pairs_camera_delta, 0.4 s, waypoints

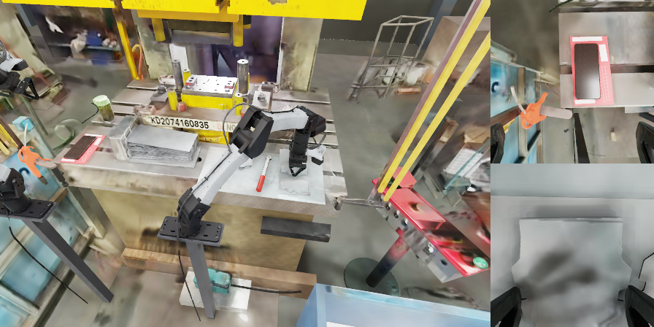R 206 13 1074, -2 71 70, -14 69 -71, 77. L -797 -245 930, 6 36 93, 99 10 -11, 98. Camera 770, 1 -73 -69

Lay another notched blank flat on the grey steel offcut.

R: position x=+0 y=+1 z=+2 rotation rx=-0.1 ry=-0.1 rz=+0.2 grip=-11 | L: position x=+0 y=+0 z=+0
